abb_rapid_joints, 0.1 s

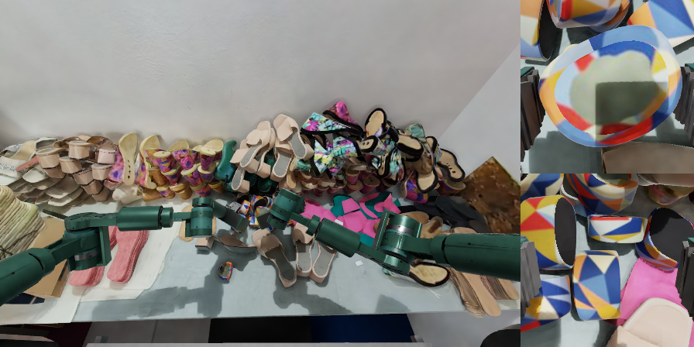R joints -61 99 44 -68 -22 85 42, 490 -89 103, 60 -15 -79, 24 -90 35, 64. L joints 41 82 -9 -77 -32 68 -56, 454 90 79, 31 -21 -93, -53 -85 1, 61. Torso joints 19. Base. Camera 60 -1 836, 64 0 -77, 0 -100 0
T_ROB_R: MoveAbsJ [-61.3,99.5,43.7,-68.3,-22.1,84.7,41.6], vmax, fine, tool0;
T_ROB_R: g_MoveTo 63.9;
T_ROB_L: MoveAbsJ [40.8,82.3,-9.1,-76.6,-32.3,68.4,-56.0], vmax, fine, tool0;
T_ROB_L: g_MoveTo 60.6;
Set_torso [19.0];
Set_base [0.0,0.0,0.0];

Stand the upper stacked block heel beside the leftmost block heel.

T_ROB_R: g_MoveTo 63.3;
T_ROB_L: MoveAbsJ [40.4,82.1,-9.6,-79.2,-32.3,70.8,-56.8], vmax, fine, tool0;
T_ROB_L: g_MoveTo 55.3;
